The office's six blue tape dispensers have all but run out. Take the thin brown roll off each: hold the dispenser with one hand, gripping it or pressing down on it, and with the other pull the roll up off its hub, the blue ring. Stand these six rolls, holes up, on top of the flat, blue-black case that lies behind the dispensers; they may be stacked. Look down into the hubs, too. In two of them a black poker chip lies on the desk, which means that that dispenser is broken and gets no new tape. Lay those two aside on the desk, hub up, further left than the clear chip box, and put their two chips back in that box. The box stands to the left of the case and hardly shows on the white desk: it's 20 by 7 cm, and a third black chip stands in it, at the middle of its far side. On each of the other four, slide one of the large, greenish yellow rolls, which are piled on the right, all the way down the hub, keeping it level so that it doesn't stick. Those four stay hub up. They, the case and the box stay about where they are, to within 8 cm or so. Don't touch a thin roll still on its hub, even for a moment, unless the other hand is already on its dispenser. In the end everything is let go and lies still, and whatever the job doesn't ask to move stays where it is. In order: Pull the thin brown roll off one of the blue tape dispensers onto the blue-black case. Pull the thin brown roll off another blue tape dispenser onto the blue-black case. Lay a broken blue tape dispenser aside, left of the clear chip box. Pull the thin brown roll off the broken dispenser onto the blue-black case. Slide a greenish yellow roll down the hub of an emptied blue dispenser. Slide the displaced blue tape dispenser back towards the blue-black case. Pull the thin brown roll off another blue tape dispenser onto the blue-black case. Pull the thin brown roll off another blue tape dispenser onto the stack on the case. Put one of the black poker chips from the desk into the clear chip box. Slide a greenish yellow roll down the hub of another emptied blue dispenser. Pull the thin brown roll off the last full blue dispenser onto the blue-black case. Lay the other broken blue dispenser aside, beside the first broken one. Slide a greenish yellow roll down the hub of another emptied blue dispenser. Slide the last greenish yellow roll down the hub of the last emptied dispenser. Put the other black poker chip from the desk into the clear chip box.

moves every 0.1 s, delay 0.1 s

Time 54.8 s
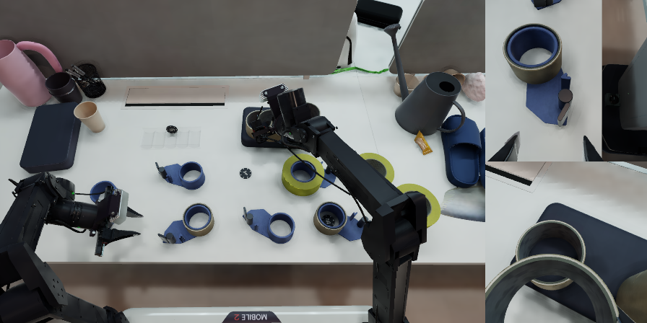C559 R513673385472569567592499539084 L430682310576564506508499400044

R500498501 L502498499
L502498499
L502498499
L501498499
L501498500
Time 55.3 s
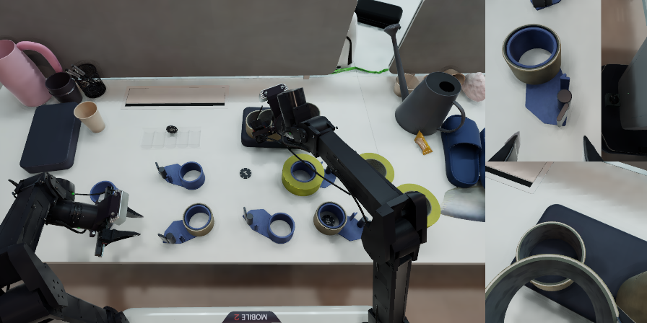C559 R513673385472568567592499539084 L430682310576564506508499400044

hold
hold
hold
hold
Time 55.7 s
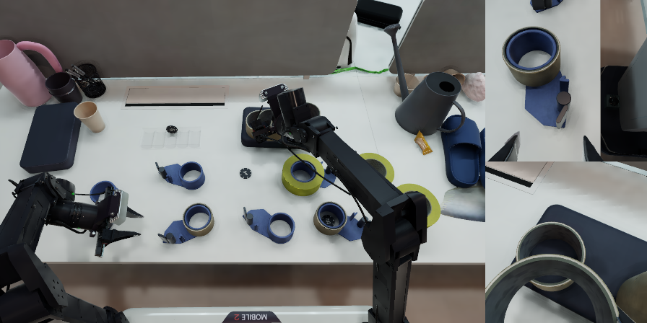C559 R513672385472568567592499539084 L430682310577564506508499400044

R495502509 L506507499
R490504518 L511515498
R485511529 L519526497500498500500
R482519534497500499490 L524532498501497500500
R484523529496500499490 L523533500
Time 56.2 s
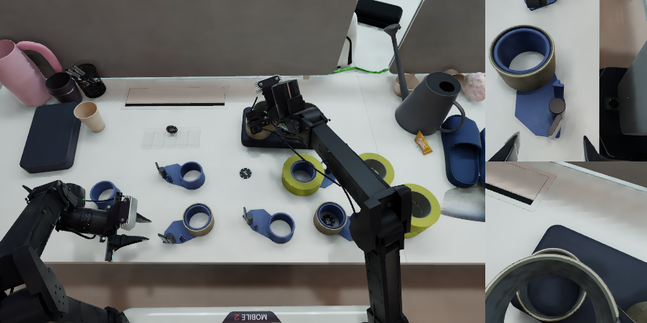C559 R508672396471566569592499540084 L437690308577563506509498400044

R488524521496500499490 L520530503
R494523509497500499490 L516525505
R498522501 L513522505
R499514499499500500514 L511519505
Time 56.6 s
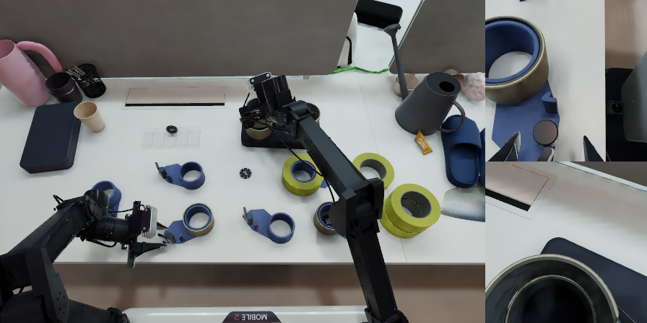C559 R505680401472569567592499540084 L444700308577564507509500400044

R499505500500500500505 L510517504
R499502499 L506510504500498500464
R500502499 L503505503500499500464
R500502499 L501502502500499500478
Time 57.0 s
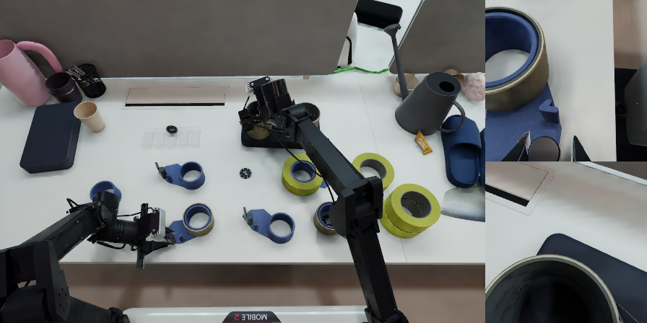C559 R505681402472568568592499540087 L447704309577564508510499401018

R500502499 L500502501500499500490
R500502499 L500502501500499500490
R500502499 L500501500500500500490
R503494491
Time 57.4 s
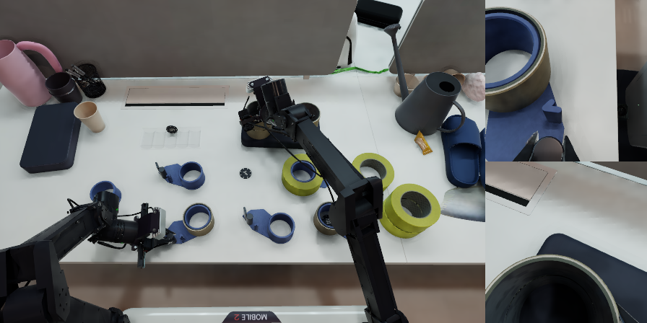C559 R505681402472568568592499540087 L447704309577563508511499401018

R506486483
R506479469500499500500
R505478458501497501500
R499489444501494501500
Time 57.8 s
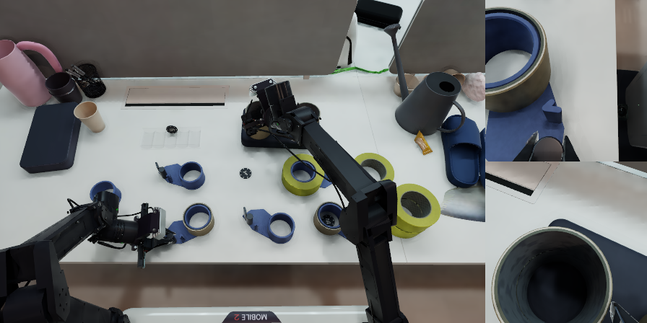C559 R508676390471570566591499541087 L447704309577563508511499401018

R494499437502492501500
R486505433502491501500
R482505434502490501500
R479504436502490501500
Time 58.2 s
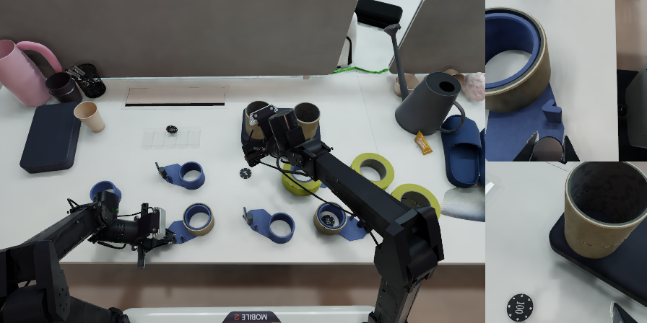C559 R504677363463569562586499551087 L447704309577563508511499401018

R478505437501491501500
R475506437501492500500
R473507438500492500500
R469507440500492500500
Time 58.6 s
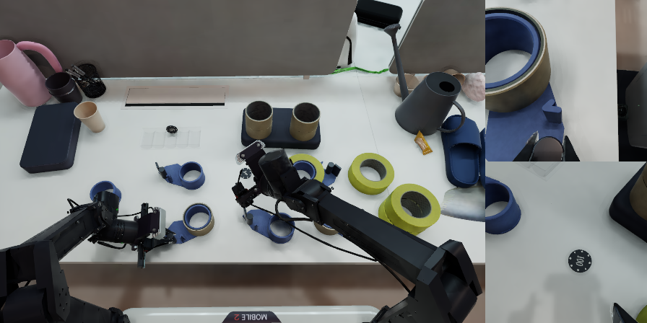C559 R495678336455569557577499563087 L447704309577563508511499401018

R467508442500493501500
R466508447500494500500
R466508453500495500500
R474506467501497500500
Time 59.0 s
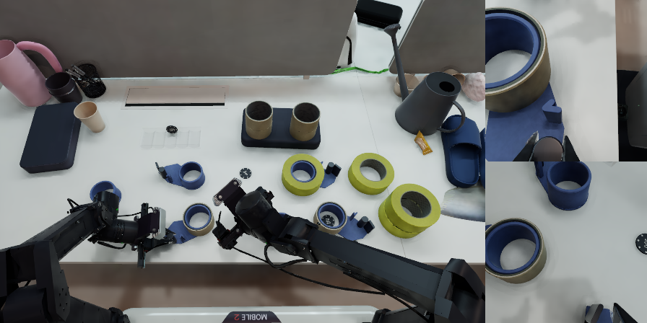C559 R482680314448568551569499572087 L447704309577563508511499401018

R482507477500498500500
R493506491
R498505498
R501505502
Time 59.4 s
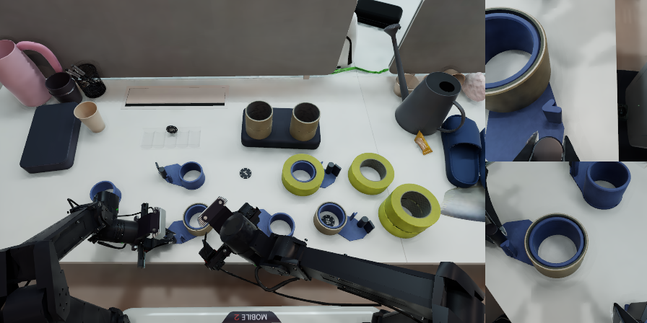C559 R477681307446568550567499574087 L447704309577563508511499401018

R501505503
R501505502
R501504502
R501503502
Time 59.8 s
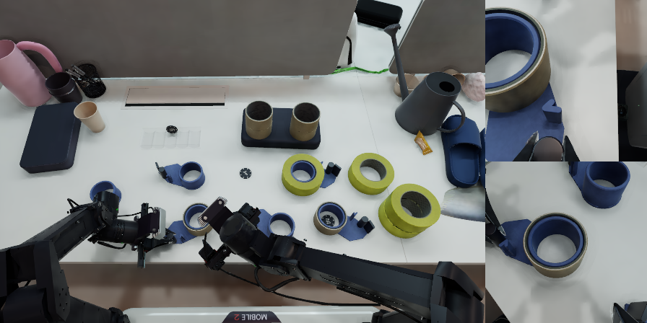C559 R477681308446568550568499574087 L447704309577563508511499401019

R501502501
hold
hold
hold
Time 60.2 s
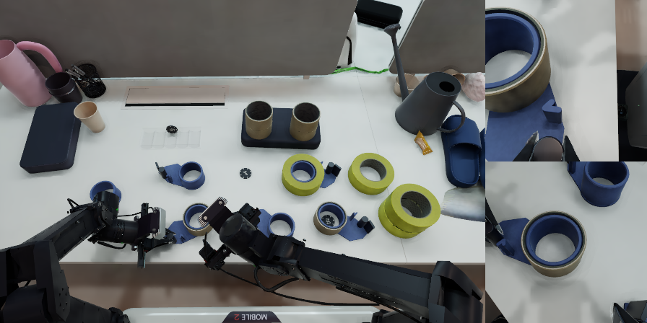C559 R477682308447568550568499573087 L447704309577563508511499401019

hold
R495508505
R490516509
R483526514
R478529517
R476531519
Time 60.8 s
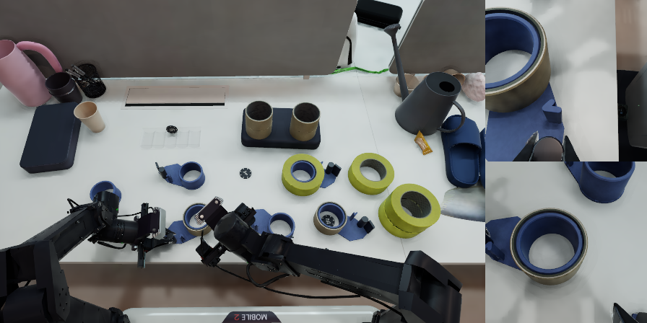C559 R473692313449569551569498572087 L447704309577563508511499401019

R475530519
R475522519
R476516518
R479505515
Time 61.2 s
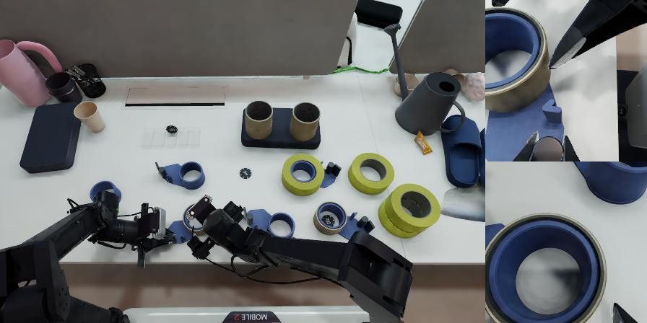C559 R465703320448569551569499572087 L447704309577563508511499401019

R483501512
R490498507
R497500502
R499500499500498499483
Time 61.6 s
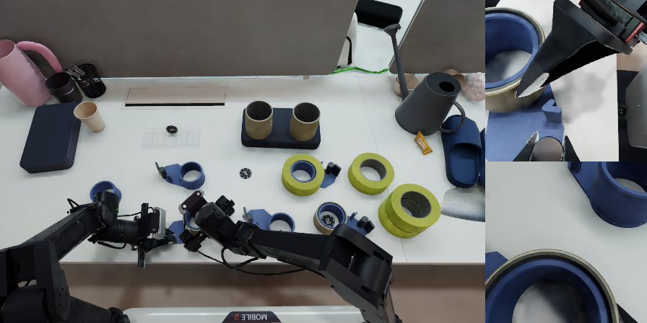C559 R461704323447568551569499572087 L447704309577563508511499401019

R499500499500499499483
R500500499500499499486
R500500500500499499486
R500500500500499499486
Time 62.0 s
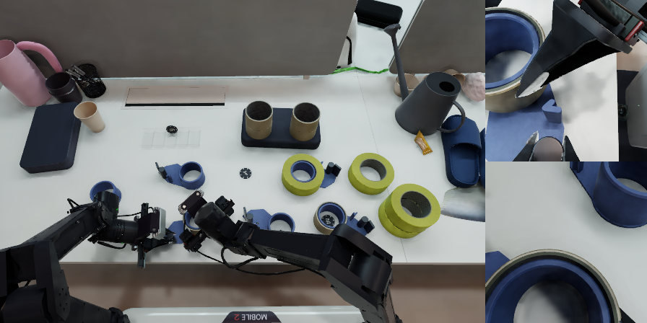C559 R460704323447568551568499573085 L447704309577563508511499401019

R500489499
R500478499
R500464500
R499456501
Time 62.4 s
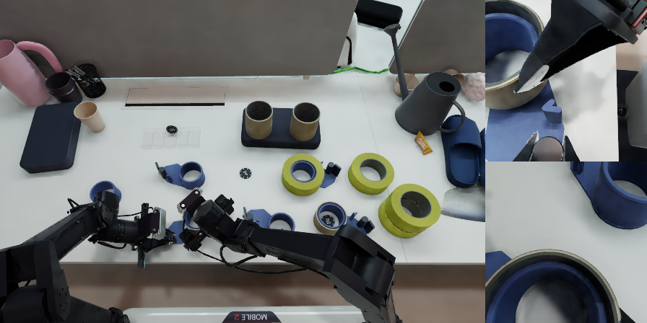C559 R461698323448569550568499573085 L447704309577563508511500401019

R507455505501502501490
R516456510501504501490
R535465523500508501490 L500501500500500500526
R550474534500511500490 L500501500500500500526
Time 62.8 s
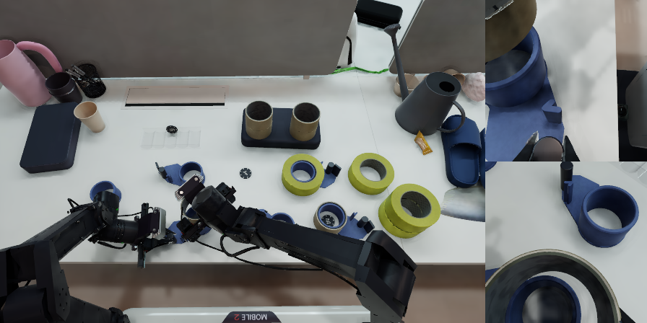C559 R466683327449568552571499570085 L446705308576565507510499401025

R558482538500512500490 L503497501501500498518
R558485535500511500490 L504493504502499496500
R555483534500510501490 L500483503502499496500
R555482534500511501490 L495473502501499497500
